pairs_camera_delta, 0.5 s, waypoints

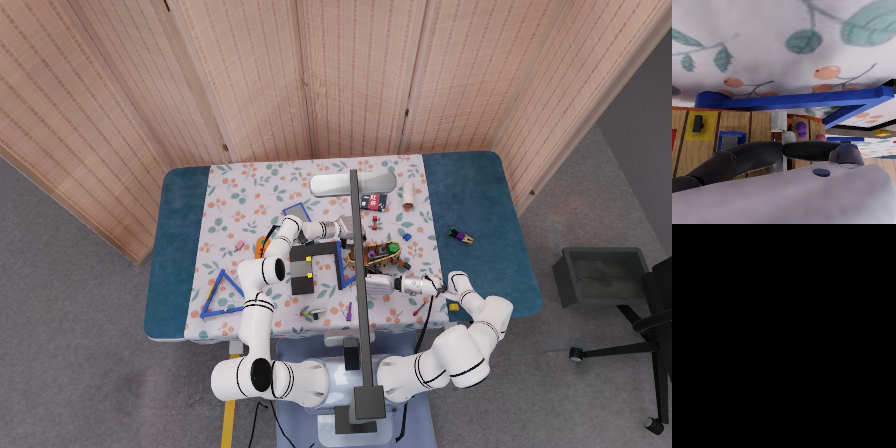R 105 165 1378, -27 -31 91, -92 36 -15, 0, tips -5 102 108, -21 105 142, -26 82 95, -39 82 75, -56 86 66. L 60 81 1393, 16 82 55, 89 -37 29, 0, tips 11 97 104, 37 110 135, 39 81 90, 54 82 79, 65 87 60. Camera 1359, -2 -46 -89

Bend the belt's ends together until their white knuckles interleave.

R: position x=-3 y=-8 z=+4 rotation rx=+0.1 ry=-0.2 rz=+0.1 thumb thumb_x=+0 thumb_y=+0 thumb_z=+0 index index_x=+0 index_y=+0 index_z=+0 | L: position x=+0 y=+0 z=+0 rotation rx=-0.1 ry=+0.1 rz=+0.0 thumb thumb_x=+0 thumb_y=+0 thumb_z=+0 index index_x=+0 index_y=+1 index_z=+0 ring ring_x=+0 ring_y=+0 ring_z=+0
